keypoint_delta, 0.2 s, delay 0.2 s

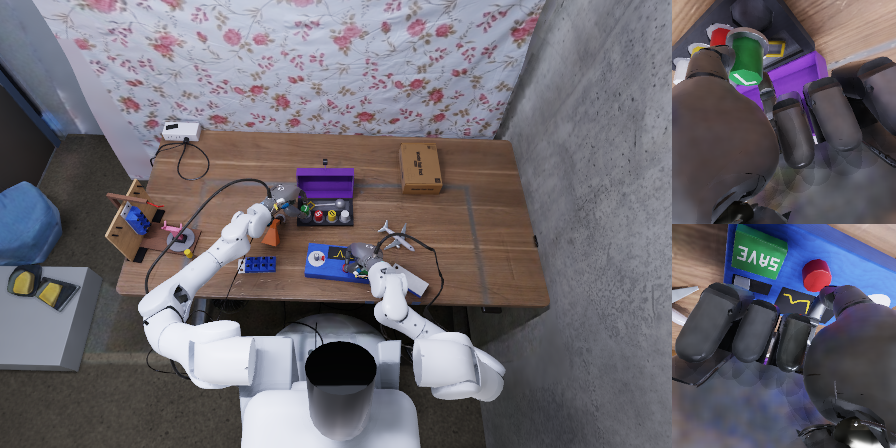R 58 1224 532, -30 95 -8, -27 -17 -95, 0, tips -48 -160 222, -51 -164 224, -21 -142 134, -1 -145 130, 17 -145 120. L -85 1227 742, 25 97 1, -1 -1 100, 28, tips -75 149 215, -77 189 216, -35 150 115, -16 152 116, 7 158 113. Camera 1306, 2 87 49, 100 -2 0

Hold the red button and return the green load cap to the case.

R500500500t500501500i500500500m500500500r500500500l500500500 L499517503501500473501499528t500500500l500500500
